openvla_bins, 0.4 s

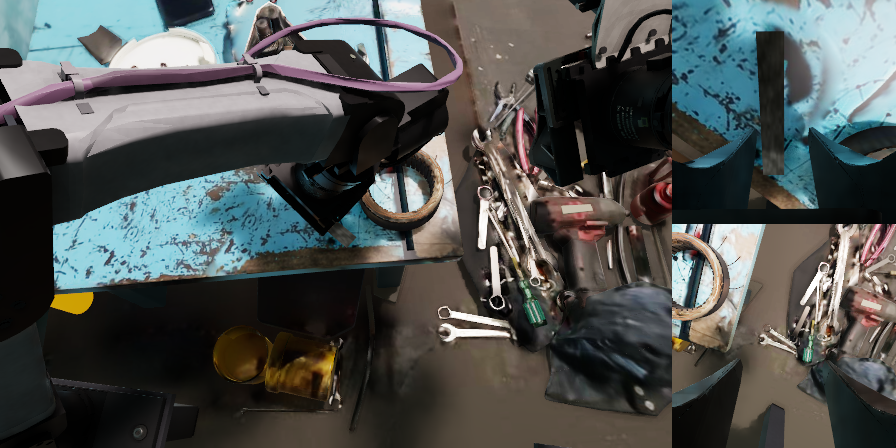R 219 -79 449, -17 -26 95, 94 -34 8, 61. L -14 -22 586, -26 8 96, 66 -71 24, 39. Camera 562, -6 -36 -93

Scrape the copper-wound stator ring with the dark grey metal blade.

128 128 128 128 128 128 176 128 129 128 128 128 128 112
